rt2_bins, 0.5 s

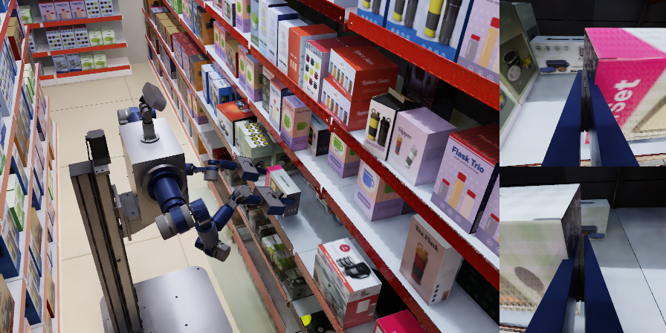R 649 -13 171, 93 4 -37, 3 -100 -3, 0. L 650 232 175, 92 -12 -36, -12 -99 2, 0. Base. Camera -140 -1387 1442, 32 76 -56, 92 -39 0

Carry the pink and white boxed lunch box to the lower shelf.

0 132 137 109 128 129 129 255 131 137 108 128 128 128 255 128 128 128
